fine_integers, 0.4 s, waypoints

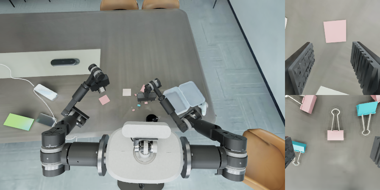R 499 -21 61, 14 1 -99, 9 -100 0, 80. L 518 324 192, 0 0 -100, -52 86 0, 40. Camera -109 20 1345, 46 -1 -89, 2 -100 2
49917,-2064,6097,-31274,-1484,-2147,8000,51812,32411,19155,8435,-30226,34,3997

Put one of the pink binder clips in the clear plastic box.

50121,-2259,4897,-31287,-1370,-2057,4851,51821,32427,19145,8436,-30276,17,3966
